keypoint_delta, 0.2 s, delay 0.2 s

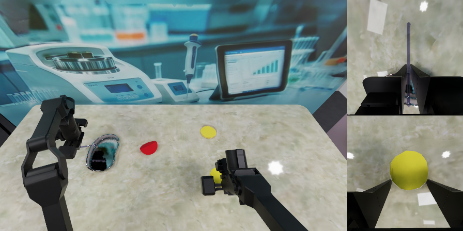R 186 661 275, -4 91 41, 100 1 6, 77. L -411 643 427, -12 99 -1, -5 1 100, 5. Camera 701, 0 72 69, 100 0 0

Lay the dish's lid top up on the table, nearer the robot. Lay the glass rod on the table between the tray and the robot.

R500500500506500500495500500 L509497493500501496500501506
